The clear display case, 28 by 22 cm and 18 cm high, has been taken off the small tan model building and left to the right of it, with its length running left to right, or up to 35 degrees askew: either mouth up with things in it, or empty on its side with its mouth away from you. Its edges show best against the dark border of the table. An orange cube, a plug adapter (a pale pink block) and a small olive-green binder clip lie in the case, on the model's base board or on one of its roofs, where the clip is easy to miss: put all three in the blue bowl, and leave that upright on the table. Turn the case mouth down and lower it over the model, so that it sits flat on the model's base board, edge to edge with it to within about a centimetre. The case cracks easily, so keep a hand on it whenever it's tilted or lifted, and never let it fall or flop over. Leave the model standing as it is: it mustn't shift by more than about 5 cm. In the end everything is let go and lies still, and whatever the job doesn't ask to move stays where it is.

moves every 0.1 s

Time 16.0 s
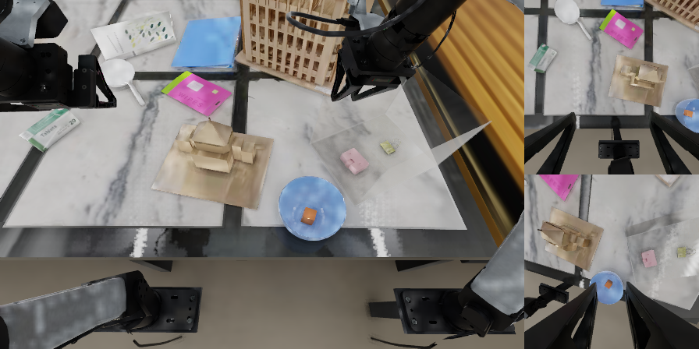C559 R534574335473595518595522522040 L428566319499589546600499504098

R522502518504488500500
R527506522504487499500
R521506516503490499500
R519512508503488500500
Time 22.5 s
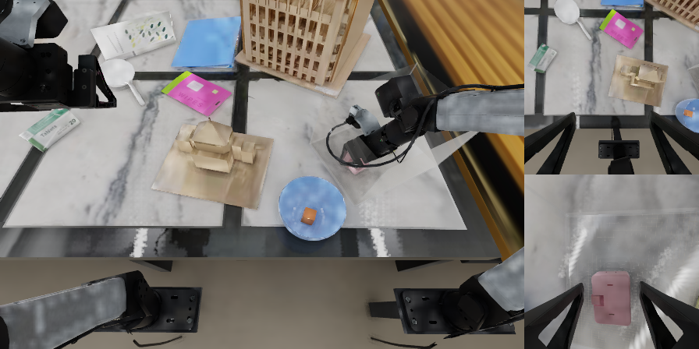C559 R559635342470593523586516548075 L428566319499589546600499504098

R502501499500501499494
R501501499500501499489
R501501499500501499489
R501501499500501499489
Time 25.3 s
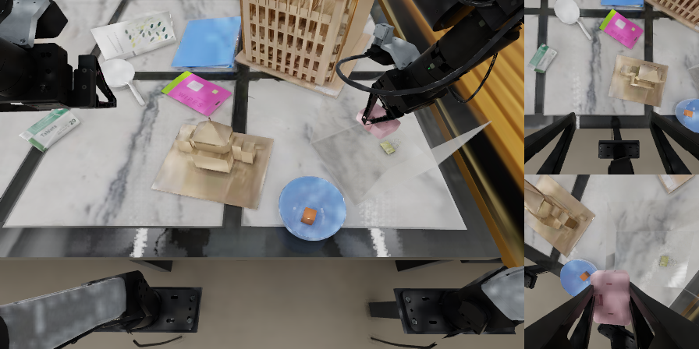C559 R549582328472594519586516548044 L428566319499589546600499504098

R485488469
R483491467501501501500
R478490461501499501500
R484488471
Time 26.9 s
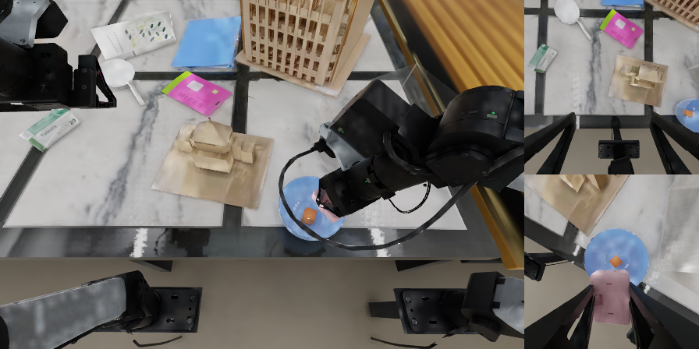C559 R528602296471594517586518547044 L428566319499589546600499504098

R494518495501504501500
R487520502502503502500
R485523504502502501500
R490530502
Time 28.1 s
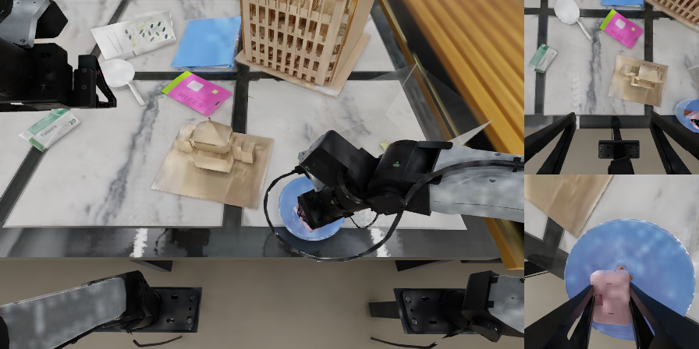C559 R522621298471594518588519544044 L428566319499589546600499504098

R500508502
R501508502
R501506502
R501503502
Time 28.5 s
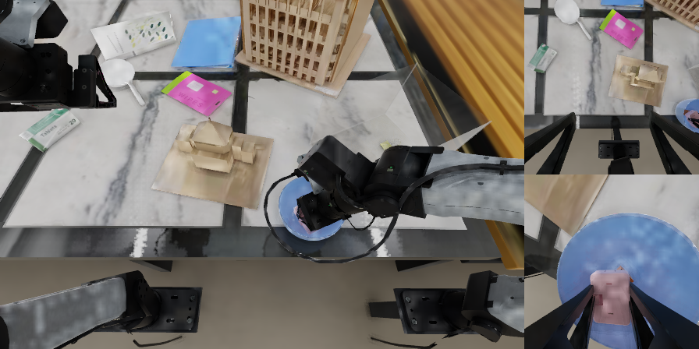C559 R522624298471594518588519543044 L428566319499589546600499504098

R500500502
R500499502
R500499502
R500499502
R500499502
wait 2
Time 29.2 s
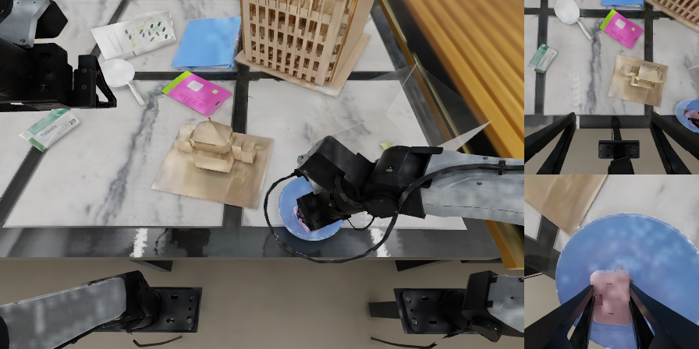C559 R522624298471594519588518543044 L428566319499589546600499504098

hold
hold
hold
R499499500500500500515
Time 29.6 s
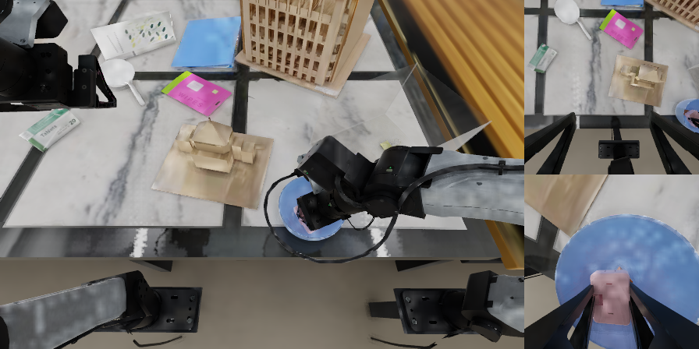C559 R523624298471594519588518543044 L428566319499589546600499504098

R499499500500500500515
R499476501504500505509
R499453501507501511500
R503433502508504513500
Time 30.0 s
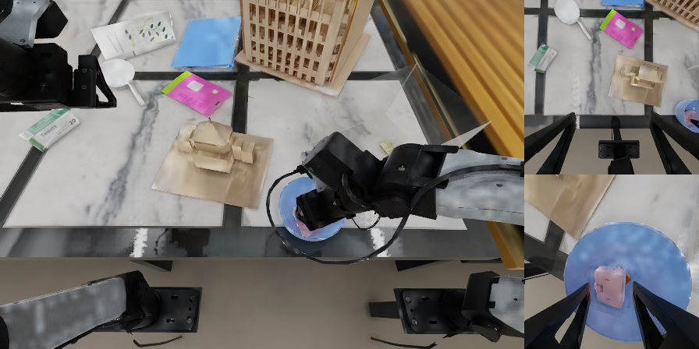C559 R523618298468592522588520543058 L428566319499589546600499504098

R506424504508507512500
R507430511505514507500
R508436516502519502500
R512443520501524499500
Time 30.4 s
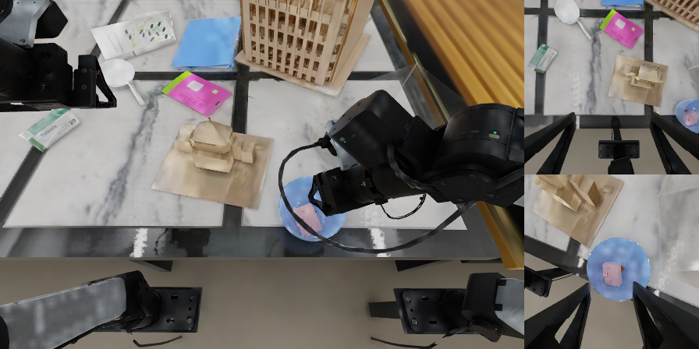C559 R527598299469591528592521533058 L428566319499589546600499504098

R513447523501526499500
R516458525501527498500
R518465526501528498500
R520472527502528497500
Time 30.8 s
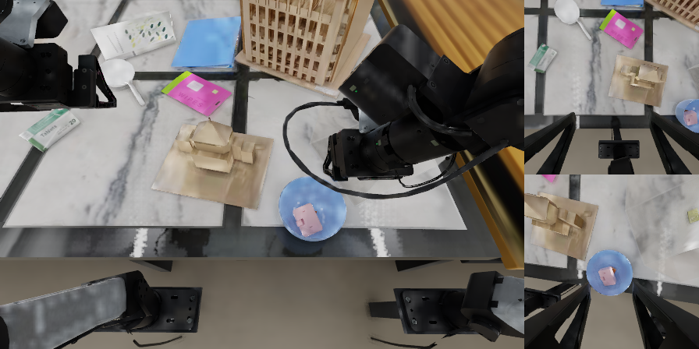C559 R532586306482592534598516508058 L428566319499589546600499504098

R522476527502528497500
R524482528502528497500
R526486529503528498500
R527490529504527498500
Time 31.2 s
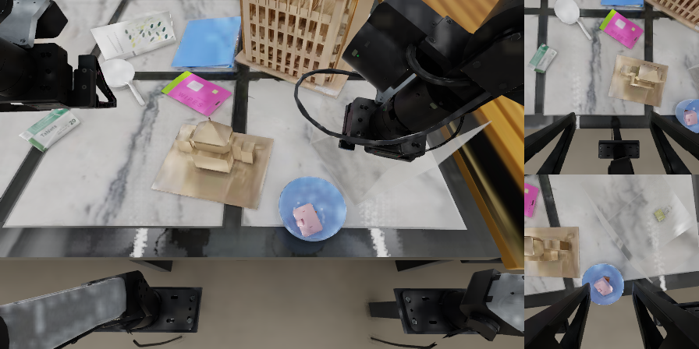C559 R540582314497593537597511480058 L428566319499589546600499504098

R529491529504527497500
R529492529503527496500
R529492529504527496500
R529495529505527496500
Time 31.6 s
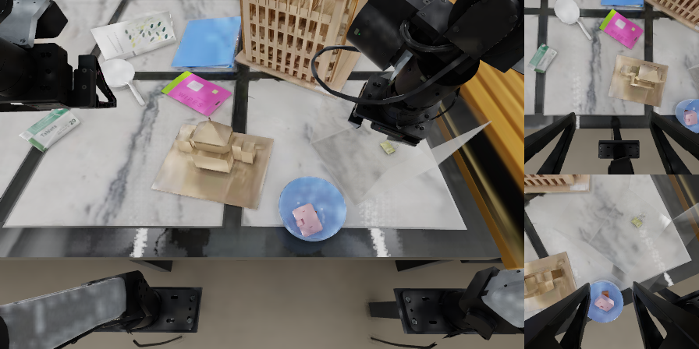C559 R548582324511592537589508454058 L428566319499589546600499504098

R530496528505527496500
R530501528505527495500
R530506527506526495500
R529514525506525494500
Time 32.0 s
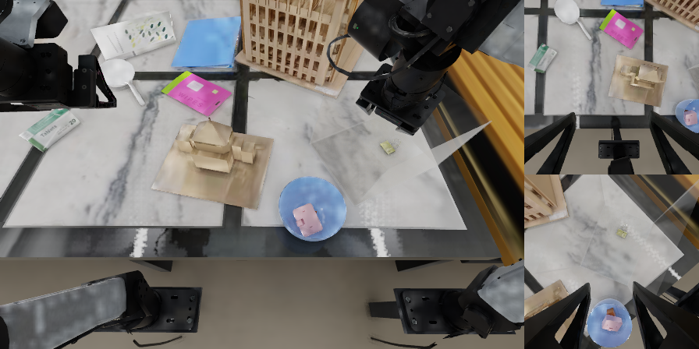C559 R556584331524590535575505435058 L428566319499589546600499504098

R529520523506524494500
R522518517505519494500
R522524514503514494500
R522529514502511495500
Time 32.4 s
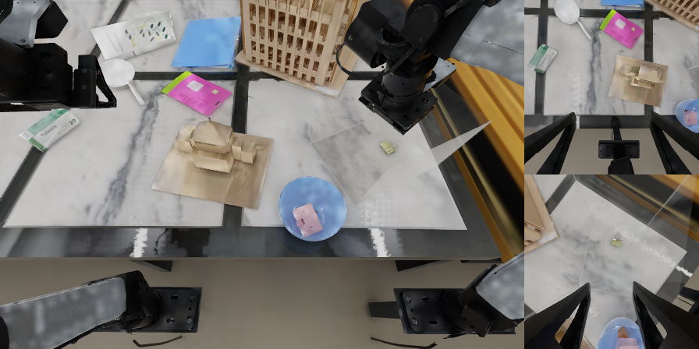C559 R564592339536587533560506420058 L428566319499589546600499504098

R525533513500510495500
R525537511498507495500
R524538510498504496500
R523536508497501496500
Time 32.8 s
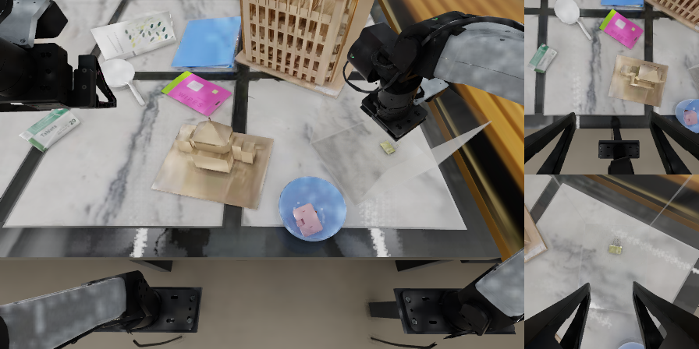C559 R570604344540586532552507415058 L428566319499589546600499504098

R523537507496499496500
R522537507495498496500
R521536505494498496500
R516526502494497496500
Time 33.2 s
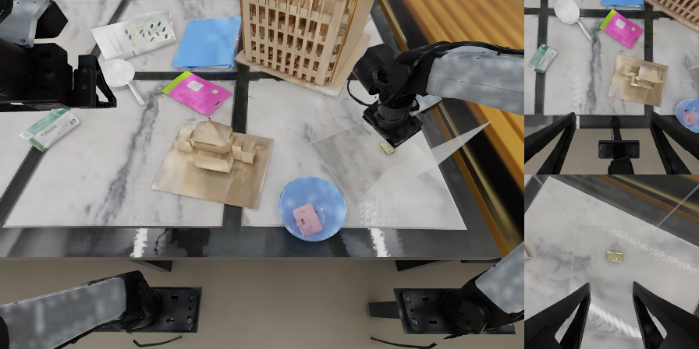C559 R577615347541586530551505414058 L428566319499589546600499504098

R513522501495497497500
R510519502496497497500
R511519501496498497500
R510519500496498498500
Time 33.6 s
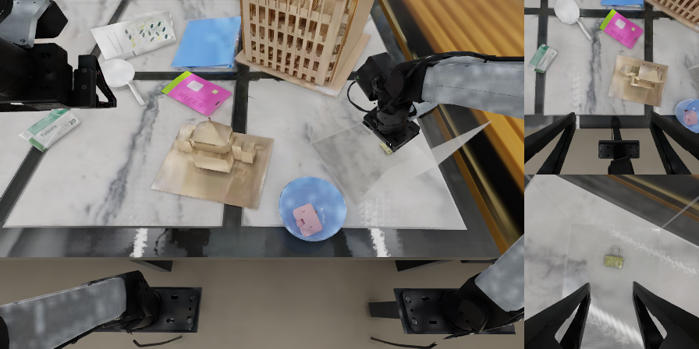C559 R579620349542586529552504415058 L428566319499589546600499504098

R509515500496498498500
R508513499496498498500
R507513499496498498500
R507513499496498498500
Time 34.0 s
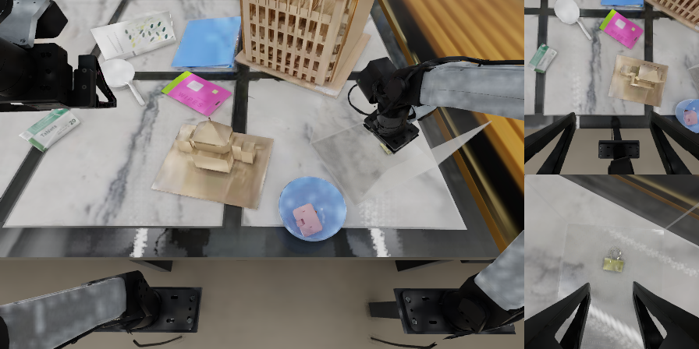C559 R581623350542586529553503415058 L428566319499589546600499504098

R507512499497498498500
R506511498497498499500
R505509497497498499500
R504507497496498499500
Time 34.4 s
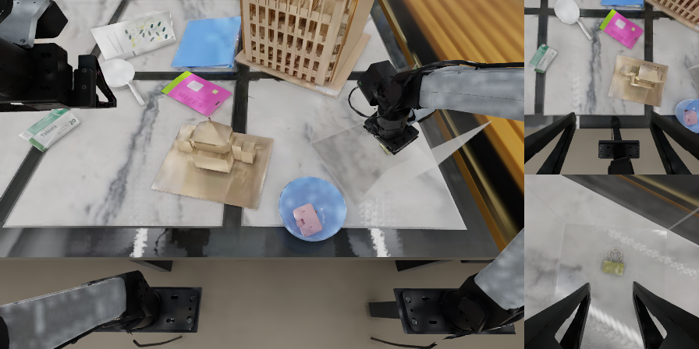C559 R582625350542586529553503415058 L428566319499589546600499504098

R503505497496499499500
R502505497497499499500
R502504498497499499500
R502503498497499499500
R502503498
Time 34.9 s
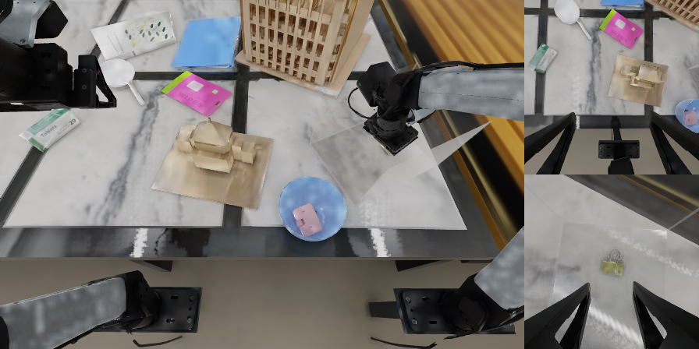C559 R582626350542586528553502415058 L428566319499589546600499504098

R502502498
R502502498
R502502498
R502502498
R502502498
R502502498
R501501499
hold
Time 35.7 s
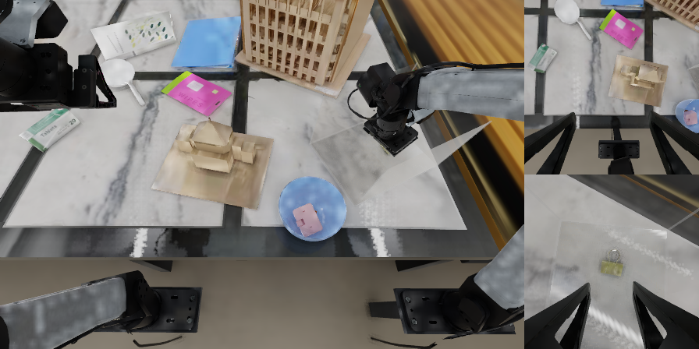C559 R583627350543586528553501415058 L428566319499589546600499504098

hold
hold
hold
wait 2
R499499502
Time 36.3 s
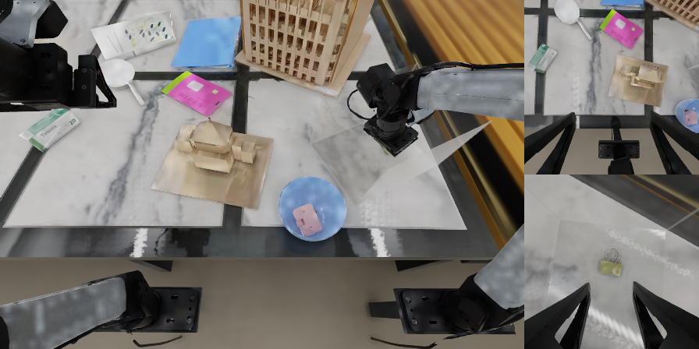C559 R583627350543586527554500416058 L428566319499589546600499504098

R504504504501506501511
R509509505501511501511
R511514506501513500506
R510514506502513500500
